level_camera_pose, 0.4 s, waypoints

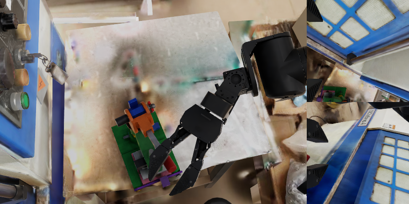R 21 785 130, -54 37 -76, -81 1 58, 46. L -209 511 -73, -32 84 44, 81 0 59, 108. Camera 1039, 0 93 37, 100 0 0
R505696282446537424419501558046 L448628232468584544581500559108

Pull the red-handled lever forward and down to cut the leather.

R505697282445537425419500559044
